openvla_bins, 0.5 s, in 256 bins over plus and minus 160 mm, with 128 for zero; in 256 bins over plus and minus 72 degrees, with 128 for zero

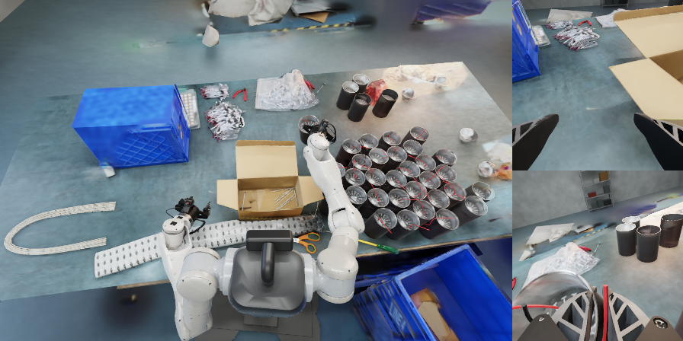R 303 -222 1290, 24 -57 79, 92 39 0, 9. L -258 143 1217, 23 -39 89, 96 26 -14, 82. Camera 1288, 0 -51 -86

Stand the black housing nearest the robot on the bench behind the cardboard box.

88 146 216 105 116 124 0 128 128 128 128 128 128 255
